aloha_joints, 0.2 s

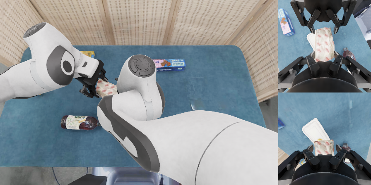R joints 7 18 26 -126 7 153 85, 491 97 137, 6 26 -97, -97 24 1, 85. L joints 30 10 -30 -130 -20 132 73, 512 193 157, -8 -34 -94, -97 23 0, 69. Camera 287 1 760, 35 3 -94, 12 -99 1
[0.518, 0.177, -0.518, -2.264, -0.348, 2.304, 1.273, 0.81, 0.131, 0.313, 0.452, -2.200, 0.114, 2.667, 1.475, 1.00]

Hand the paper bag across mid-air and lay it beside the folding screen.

[0.518, 0.177, -0.518, -2.264, -0.348, 2.304, 1.273, 0.61, 0.091, 0.218, 0.474, -2.236, 0.177, 2.606, 1.423, 1.00]
